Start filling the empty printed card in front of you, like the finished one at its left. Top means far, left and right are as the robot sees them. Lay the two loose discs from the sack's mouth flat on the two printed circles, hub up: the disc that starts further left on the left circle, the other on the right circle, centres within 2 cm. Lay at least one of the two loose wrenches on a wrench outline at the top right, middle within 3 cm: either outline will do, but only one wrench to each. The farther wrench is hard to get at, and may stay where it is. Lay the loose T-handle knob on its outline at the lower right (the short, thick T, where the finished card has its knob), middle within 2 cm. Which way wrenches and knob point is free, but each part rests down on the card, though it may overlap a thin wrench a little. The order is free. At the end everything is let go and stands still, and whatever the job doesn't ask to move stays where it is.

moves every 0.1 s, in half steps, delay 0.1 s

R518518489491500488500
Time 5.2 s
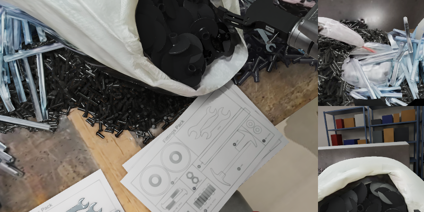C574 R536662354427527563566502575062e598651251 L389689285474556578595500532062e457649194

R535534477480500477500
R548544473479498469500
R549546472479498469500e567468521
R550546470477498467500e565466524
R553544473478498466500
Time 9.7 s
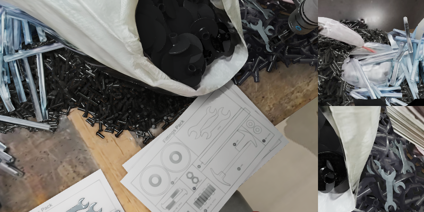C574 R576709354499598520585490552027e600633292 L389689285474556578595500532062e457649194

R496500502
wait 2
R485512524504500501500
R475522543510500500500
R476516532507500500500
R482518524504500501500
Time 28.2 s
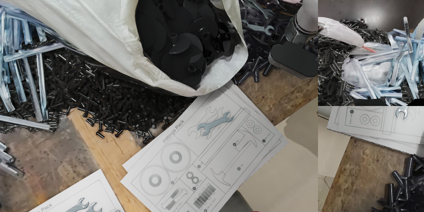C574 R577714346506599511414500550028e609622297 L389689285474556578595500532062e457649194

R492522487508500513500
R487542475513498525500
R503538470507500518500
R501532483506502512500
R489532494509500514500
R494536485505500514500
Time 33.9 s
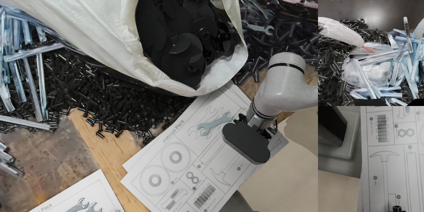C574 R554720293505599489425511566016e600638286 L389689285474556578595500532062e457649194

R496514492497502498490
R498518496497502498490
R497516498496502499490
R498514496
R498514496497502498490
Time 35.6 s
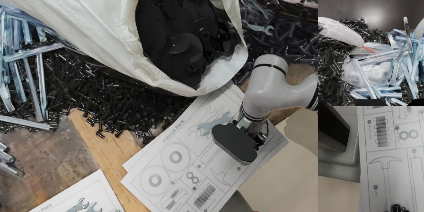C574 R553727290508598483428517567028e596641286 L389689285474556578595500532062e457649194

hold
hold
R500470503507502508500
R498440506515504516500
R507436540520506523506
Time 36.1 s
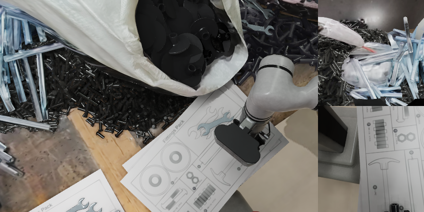C574 R552722291503599487428511568028e599640285 L389689285474556578595500532062e457649194

R511442571522508524506
R511456581521510521505
R508470572518506519500
R506474568514506518500
R505482544509504512500
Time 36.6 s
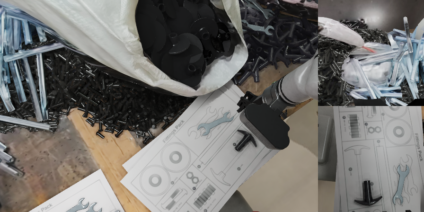C574 R553710307483598504432485572034e614634280 L389689285474556578595500532062e457649194

R503484545510504510500
R501478558514504515500
R504474571515506519500
R506484542509504512500
R505484544509504512500
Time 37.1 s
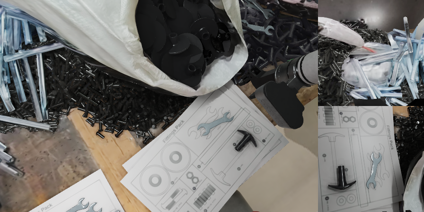C574 R553705321471594516437469571034e620631277 L389689285474556578595500532062e457649194

R498476559514504515500
R503474572517508518500
R500484543510504513500
R499488544509504512500
R492484554511504516500
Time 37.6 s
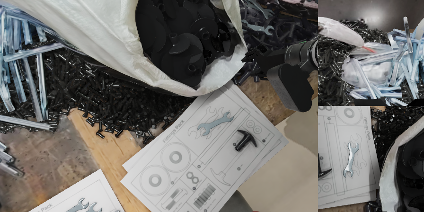C574 R554700334461588526444455569034e622630273 L389689285474556578595500532062e457649194

R492484557512506517500
R490488543509504514500
R495494524505502506500
R493494520505502506500
R490494523505502506500
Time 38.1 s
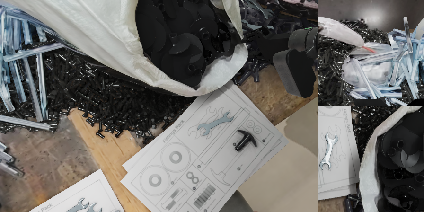C574 R553697345453581535451443566034e622631272 L389689285474556578595500532062e457649194

R492494524505502506500
R490494520505500506500
R489496517502502507500
R491496516504502505500
R489494517504500505500
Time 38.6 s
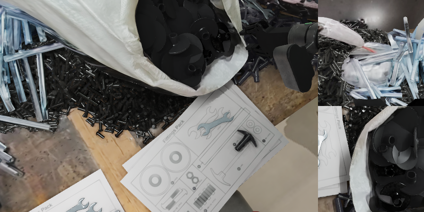C574 R552697349451578538454440565034e621632272 L389689285474556578595500532062e457649194

R492496517504500505500
R493494512
R494496505
R495496504
R496498502
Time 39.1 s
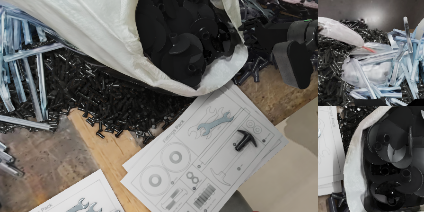C574 R551696352449576539456437564034e620633273 L389689285474556578595500532062e457649194

R496498502
R496498502
R496498502
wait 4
R482514504
R468528506
R472522501
R479520504
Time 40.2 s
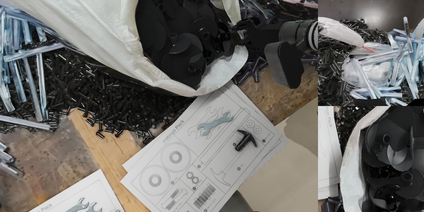C574 R547699353449576539456437564034e617634274 L389689285474556578595500532062e457649194

R481522508
R481520505
R484516505
R489514504
R490512503
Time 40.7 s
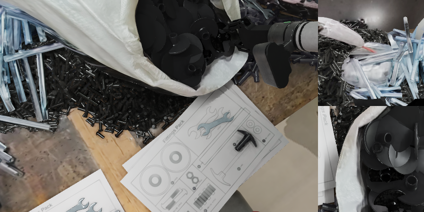C574 R543704355449576539456437564034e614637276 L389689285474556578595500532062e457649194

R492512504
R490514503
R493508502
R494506501
R496508502
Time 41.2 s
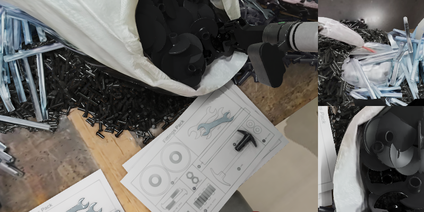C574 R542706356448576539456437564034e612638277 L389689285474556578595500532062e457649194

R496506499500500500466
R497502498500500500466
R500502497498500499478
R501502498498500499482
R500502497500498500482
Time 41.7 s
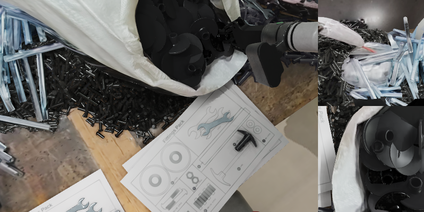C574 R541707356449576540456437564019e611638277 L389689285474556578595500532062e457649194

R500502497500500500482
hold
hold
hold
hold
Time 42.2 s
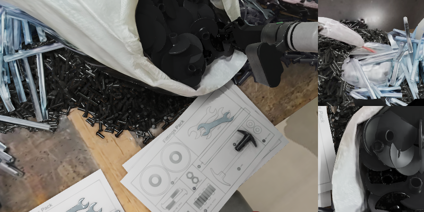C574 R541707356449576540456437564019e611638277 L389689285474556578595500532062e457649194

R504484485
R509466472
R521460469
R527462468
R534476455497500490490
R541490446495500484490
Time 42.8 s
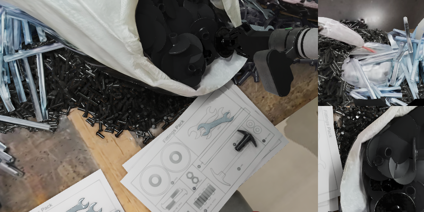C574 R543699347448577538456438565019e617636272 L389689285474556578595500532062e457649194

R536496459498500486490
R527502455496500485490
R526504442495502484490
R525504434495500481490
R507514438495502481490
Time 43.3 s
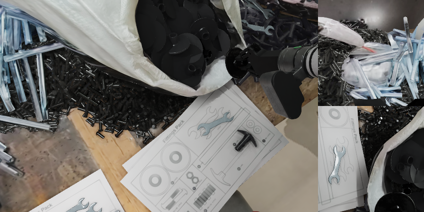C574 R549698333459584535448447567019e620635268 L389689285474556578595500532062e457649194

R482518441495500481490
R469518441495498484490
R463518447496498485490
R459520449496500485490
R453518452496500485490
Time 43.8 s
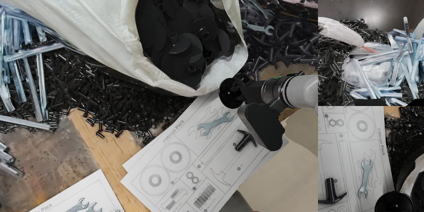C574 R545704316474592529441461570012e612641269 L389689285474556578595500532062e457649194

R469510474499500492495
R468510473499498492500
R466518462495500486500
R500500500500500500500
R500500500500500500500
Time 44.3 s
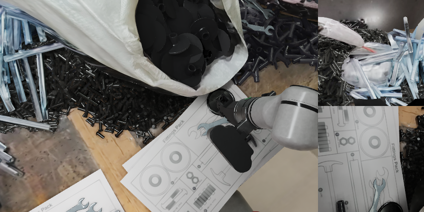C574 R536707307480595526437468570000e599647272 L389689285474556578595500532062e457649194

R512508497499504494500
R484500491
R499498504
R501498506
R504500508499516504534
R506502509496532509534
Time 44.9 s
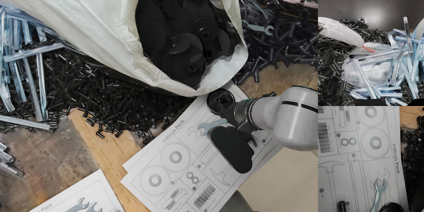C574 R537709306483595525438470573004e599647272 L389689285474556578595500532062e457649194

R508506509492538511527
R508508509492538511508e510498497
R507506508492538511500e513494502
R510506510494534511500
R512506511494536511500
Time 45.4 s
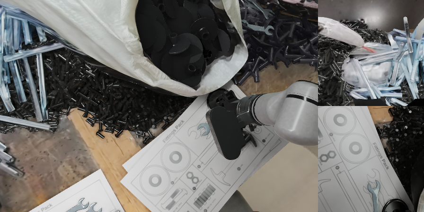C574 R539710308482595525468470590033e600648269 L389689285474556578595500532062e457649194

R512508507493538510500
R508506509492538511500e510498497
R507506508493538512500e513494502
R512506511496536509500
R512506507493536510500
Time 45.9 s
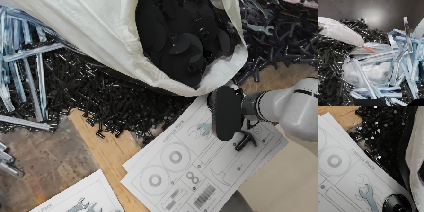C574 R540711310480595525504475597033e601648266 L389689285474556578595500532062e457649194

R511506508492538511500e506500492
R510508507492538511500e511496496
R512508511494536511500
R512506511494536511500
R510506507493538510500e505500494
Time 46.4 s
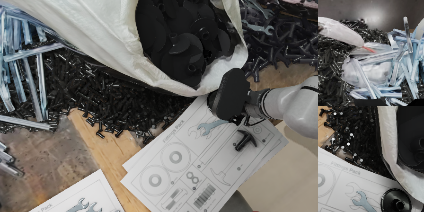C574 R543713312479594526541485590033e601649262 L389689285474556578595500532062e457649194

R508506506492538511500e510496500
R510506510494536511500
R513506512494538511500
R510508507492538511500e505498494
R510506507492538511500e510496500
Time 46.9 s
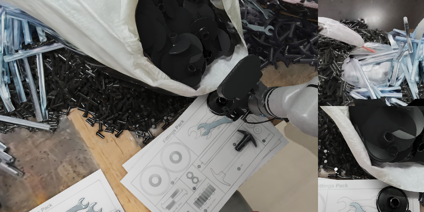C574 R544714314478594526568495573033e601649259 L389689285474556578595500532062e457649194

R510504507496518505500
R506502505
R505500504
R505500504
R505500504
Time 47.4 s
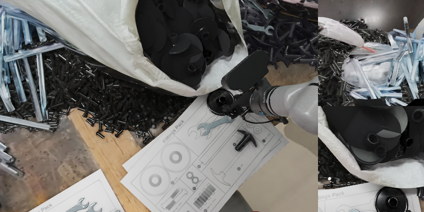C574 R545715314477594526576500565033e602649259 L389689285474556578595500532062e457649194

R503500502
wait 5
R493514510
R485528519
R481518515
R482514511e505492529
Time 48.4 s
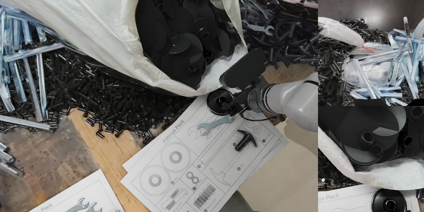C574 R545718317479594526576499564033e601649261 L389689285474556578595500532062e457649194

R484520511e510490530
R492516511
R490514507
R489514504
R489512502e502496517
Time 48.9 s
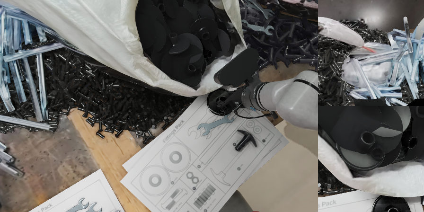C574 R543723319478594527577499564033e602648265 L389689285474556578595500532062e457649194

R489512502e504494518
R494510505
R495508504
R492508501
R493504500500498500467
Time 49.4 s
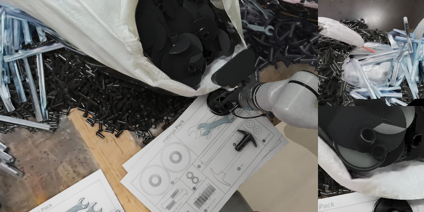C574 R542726320478594527577499564033e602647266 L389689285474556578595500532062e457649194

R491500498500498500467e500496510
R493498500500500500479
R496498499500500500482
R496500499500498500482
R496500499500498500482
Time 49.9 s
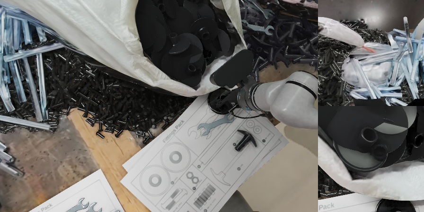C574 R542726320479594527576499564019e602647267 L389689285474556578595500532062e457649194

R496500499
hold
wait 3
R501488496
R502474494
R503472477
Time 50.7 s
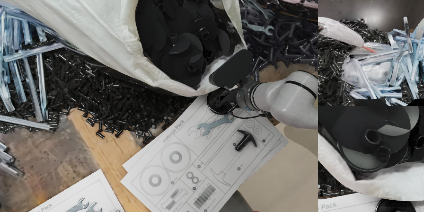C574 R541724319478594526576499565019e602647267 L389689285474556578595500532062e457649194

R507478460
R498486443498496499490
R487488438499492502490
R466492442499480502490e504498498
R456498446498472499490e497496520
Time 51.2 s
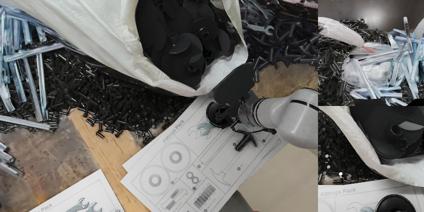C574 R539720308476594525572500569019e604647263 L389689285474556578595500532062e457649194

R466496472501478498490
R465496473502478501490
R453498462502470501490
R460498470500478500490
R457498470500478500490e480500530
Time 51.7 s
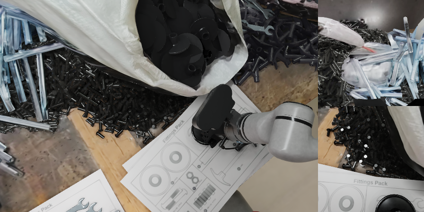C574 R528719297471594519553499585019e602647268 L389689285474556578595500532062e457649194

R450500460500470500490e476498535
R460496470502478501490
R463498472502480501490
R458498466500476500490
R457498467499476502490e470496533
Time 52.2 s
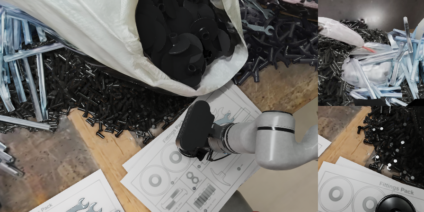C574 R519719290469594513536499593019e597647273 L389689285474556578595500532062e457649194

R467504475500478500490e479492531
R476512485501480498490
R479512484500482500490
R482506487499488502490
R490508493499490502490
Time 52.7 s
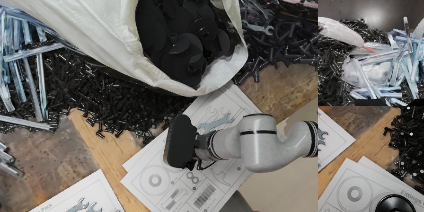C574 R512721284467594507519499598019e592646278 L389689285474556578595500532062e457649194

R495512496502492501490
R498514499500492500490
R497514498500492500490e499492517
R497514500500492500490e499490517
R499510502502494501490
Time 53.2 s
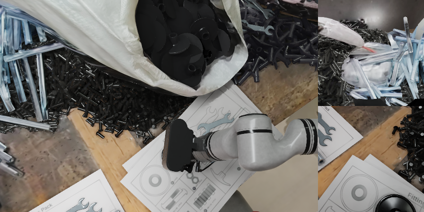C574 R511725283467594505512499599019e591646280 L389689285474556578595500532062e457649194

R499504502
hold
hold
hold
R501500498500500500516
R501500498500500500516
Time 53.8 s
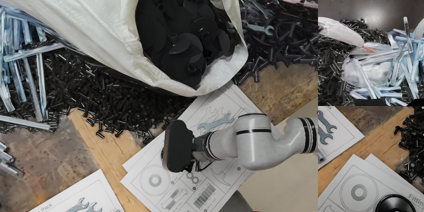C574 R511725283466594505510499599020e592645281 L389689285474556578595500532062e457649194

R501500498500500500514
hold
hold
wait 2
R500470500
R502440501
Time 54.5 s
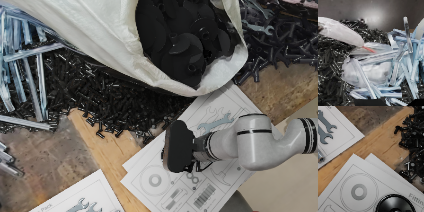C574 R511724283466594505510499599034e593645281 L389689285474556578595500532062e457649194

R517436523506494505500
R538448539514488508500
R558468552518488509500
R560480553520486510500
R557490548517488508500
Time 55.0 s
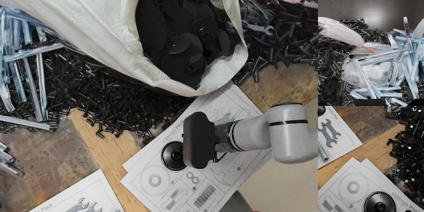C574 R517711289459590510501490599034e604638284 L389689285474556578595500532062e457649194

R553490546518488509500e579456475
R554486548519488512500e581446469
R552488547516490509500
R548488552516490509500
R548486559519486512500
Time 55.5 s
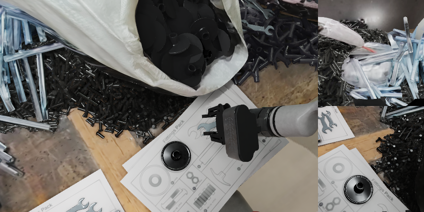C574 R529708300448584518491474596034e622625279 L389689285474556578595500532062e457649194

R544490554517488508500
R539490555517490508500
R532486560519486512500
R536490558516488509500
R526484565517486511500
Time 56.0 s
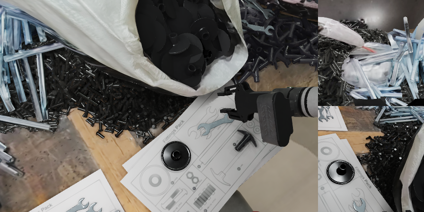C574 R538706314438575523483459589034e629610282 L389689285474556578595500532062e457649194

R520480570520484513500
R516482565520486510500
R505482559519486512500
R499484557516486512500
R496486552514488511500
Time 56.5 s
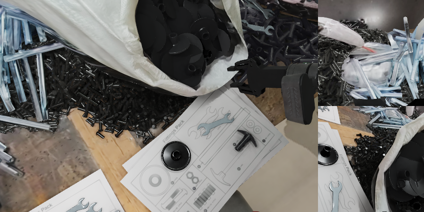C574 R544703329429565526477444579034e626603290 L389689285474556578595500532062e457649194

R491488536511490508500
R492492527508492506500
R492494524508492506500
R490494523506494505500
R491496516505496504500
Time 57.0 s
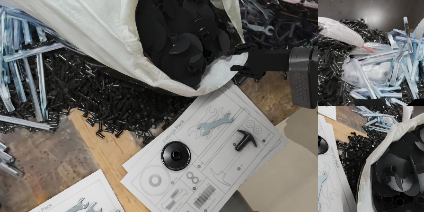C574 R543701338423559526475436572034e622606294 L389689285474556578595500532062e457649194

R491494516505496504500
R494494515505496504500
R491494516505496504500
R492496514505496504500
R493496510
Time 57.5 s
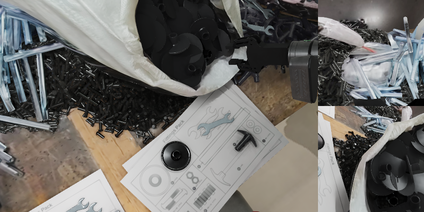C574 R542701342421556526474432568034e620608295 L389689285474556578595500532062e457649194

R495498504
R496498502
hold
hold
R499496502
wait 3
R479508501498502499500
R459516501
R463510499
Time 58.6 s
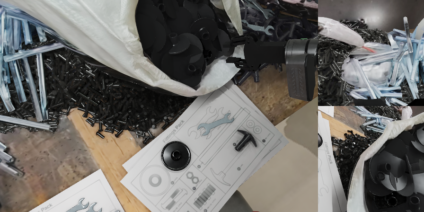C574 R538702342421556526474432569034e618610296 L389689285474556578595500532062e457649194

R472510501
R474514505500502500500
R472510504
R479510504
R485510506
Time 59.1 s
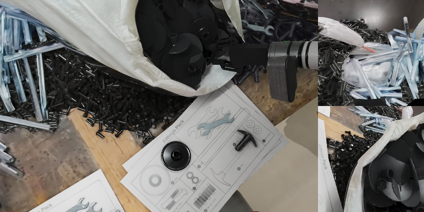C574 R533704343421556526475432569034e615613297 L389689285474556578595500532062e457649194

R485510504
R486508502
R488508503
R492506501
R493506500
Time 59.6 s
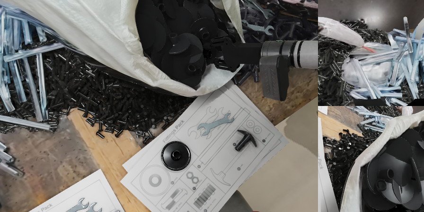C574 R530706344421556526475432569034e612615298 L389689285474556578595500532062e457649194

R493508500
R494506501498500499466
R498504499498500499466
R500500500501500498478e505504494
R500500500501500498482e506506492
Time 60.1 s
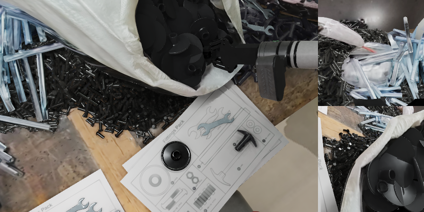C574 R528707344421556526474432569019e611616298 L389689285474556578595500532062e457649194

R502502501500502500482
R501504498500500500482
hold
hold
hold
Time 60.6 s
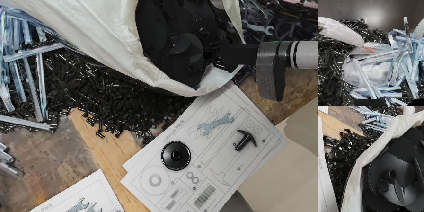C574 R528707344422556526474432569019e612617298 L389689285474556578595500532062e457649194

hold
hold
hold
R500484490
R501468478
